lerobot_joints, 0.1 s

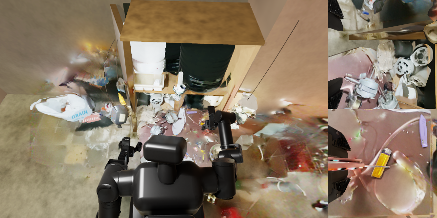R joints -33 -25 7 -73 -49 85 -24, 501 -342 91, 25 -2 -97, -5 -100 1, 23. L joints 32 11 3 -139 7 46 -5, 376 228 181, 80 -11 -58, -15 -99 -2, 82. Camera -154 16 1389, 55 -1 -83, -3 -100 0
{"right_j1.pos": -33.5, "right_j2.pos": -24.8, "right_j3.pos": 6.9, "right_j4.pos": -72.9, "right_j5.pos": -49.3, "right_j6.pos": 85.0, "right_j7.pos": -23.9, "right_grip.pos": 27, "left_j1.pos": 32.2, "left_j2.pos": 10.6, "left_j3.pos": 3.2, "left_j4.pos": -139.2, "left_j5.pos": 6.8, "left_j6.pos": 46.4, "left_j7.pos": -4.9, "left_grip.pos": 100}

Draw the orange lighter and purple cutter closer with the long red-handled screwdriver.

{"right_j1.pos": -28.5, "right_j2.pos": -26.4, "right_j3.pos": 5.1, "right_j4.pos": -78.3, "right_j5.pos": -58.7, "right_j6.pos": 85.8, "right_j7.pos": -31.9, "right_grip.pos": 0, "left_j1.pos": 32.2, "left_j2.pos": 10.6, "left_j3.pos": 3.2, "left_j4.pos": -139.2, "left_j5.pos": 6.8, "left_j6.pos": 46.4, "left_j7.pos": -4.9, "left_grip.pos": 100}
